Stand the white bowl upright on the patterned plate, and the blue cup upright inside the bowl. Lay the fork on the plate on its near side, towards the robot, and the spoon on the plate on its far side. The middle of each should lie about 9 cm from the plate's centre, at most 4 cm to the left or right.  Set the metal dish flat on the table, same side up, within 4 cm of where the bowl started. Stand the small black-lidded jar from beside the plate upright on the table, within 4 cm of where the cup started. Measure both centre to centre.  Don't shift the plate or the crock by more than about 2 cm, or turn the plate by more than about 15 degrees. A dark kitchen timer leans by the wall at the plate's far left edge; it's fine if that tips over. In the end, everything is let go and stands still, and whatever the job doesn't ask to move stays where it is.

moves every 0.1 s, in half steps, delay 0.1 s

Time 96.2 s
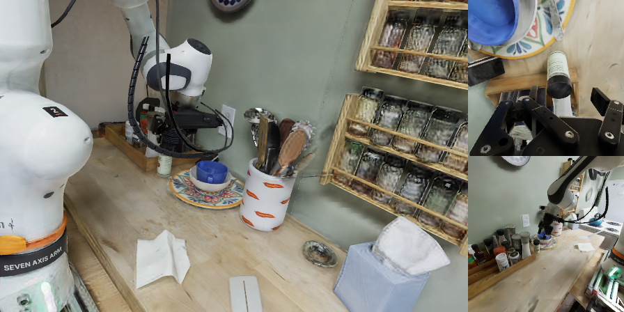C521 R463594477479591536414500449081e434468369

R486582530
R488584534
R487580538
R489568538
R491558536
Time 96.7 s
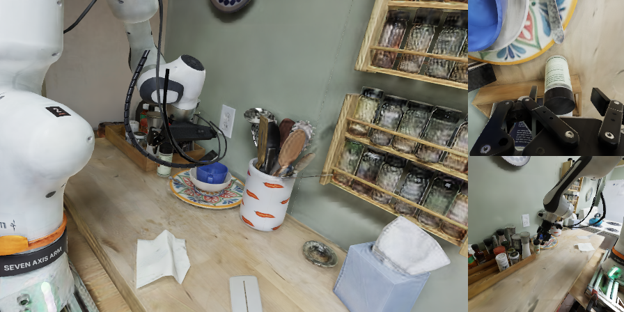C521 R460605480479591535414500449081e438471378

R496546532
R496538528
R498526524500500500460
R498518520500500500460
R498514516500500500460
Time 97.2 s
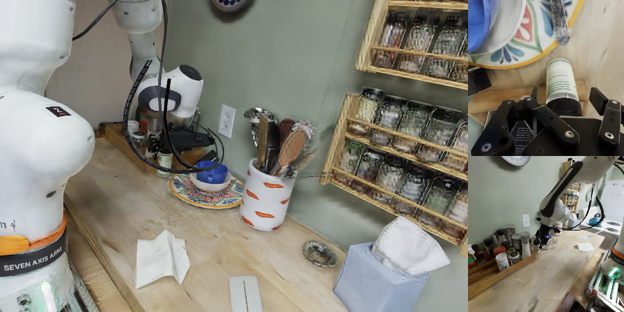C521 R459611482479591535414500449077e440473384

R498512514500500500460
R498510514500500500460
R498510512500500502460
R500510506500500502460
R500510502498500502460
